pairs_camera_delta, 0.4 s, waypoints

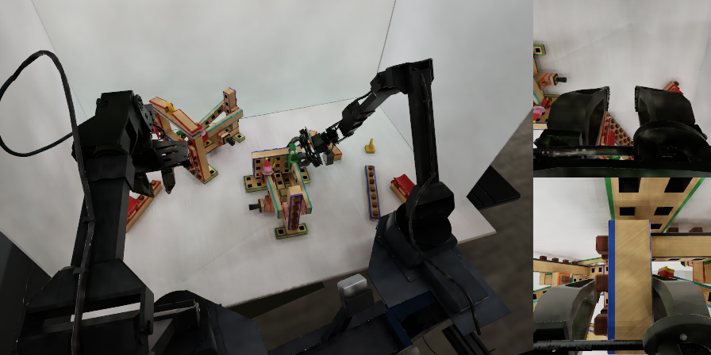R 65 -60 1031, -85 45 28, 19 74 -64, 43. L -211 25 611, -2 58 81, -97 18 -16, 26. Camera 828, -1 -65 -76

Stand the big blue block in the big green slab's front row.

R: position x=+0 y=+2 z=+2 rotation rx=+0.4 ry=+0.0 rz=-0.3 grip=-43 | L: position x=+0 y=+0 z=+0 grip=+1
